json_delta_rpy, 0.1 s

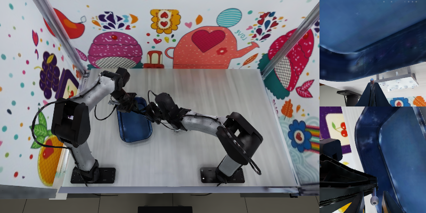R 278 78 120, 30 78 -55, -19 -52 -83, 20. L 289 107 109, -21 -48 -85, 92 -38 -1, 2. Camera -90 0 901, 46 -1 -89, 0 -100 1

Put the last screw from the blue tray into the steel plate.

{"right": {"position": {"x": 0.7, "y": 0.5, "z": 1.3}, "rotation": {"roll": 0.1, "pitch": -0.1, "yaw": 0.0}, "grip": 0.17}, "left": {"grip": 0.00}}
